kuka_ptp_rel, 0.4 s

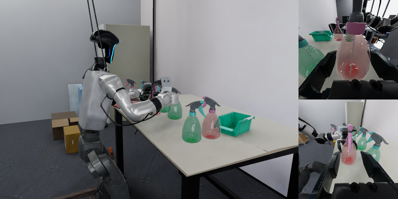R joints -33 -49 0 -1 45 21 73, 275 -93 176, 15 98 -9, 99 -16 -3, 51. L joints -39 26 -7 8 -22 16 -71, 289 3 118, 6 -99 -9, -100 -6 3, 73. Camera -276 -1116 409, 42 88 -22, 90 -43 0

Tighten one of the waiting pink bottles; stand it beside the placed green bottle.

R: PTP_REL {A1 -0.18, A2 0.01, A3 0.08, A4 0.22, A5 -0.05, A6 -0.09, A7 0.08}
R: GRIP(51.8)
L: PTP_REL {A1 -0.07, A2 0.02, A3 0.12, A4 0.07, A5 0.01, A6 0.03, A7 -0.11}
L: GRIP(32.9)
